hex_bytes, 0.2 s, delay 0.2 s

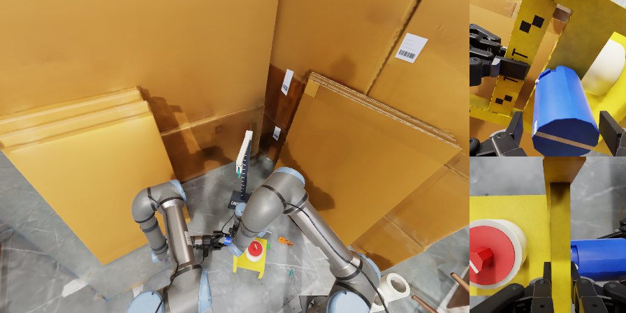R 48 1241 489, -3 99 -14, -98 0 21, 18. L -20 1296 505, 98 14 12, -8 91 -40, 74. Camera 1576, 1 72 70, 100 -2 0

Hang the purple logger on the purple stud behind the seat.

800800800800800800FF77F580E6568057F67EC27E
